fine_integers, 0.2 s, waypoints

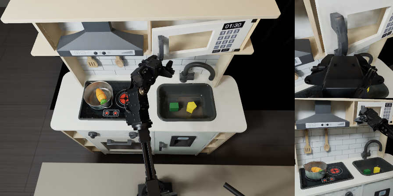R 347 -45 288, 81 -45 -37, -48 -88 1, 39. Camera 0 -1 736, 46 1 -89, -6 -100 -4
34722,-4508,28788,23140,-5819,15607,3926

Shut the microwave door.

36686,-4611,28540,23240,-5765,15570,4009
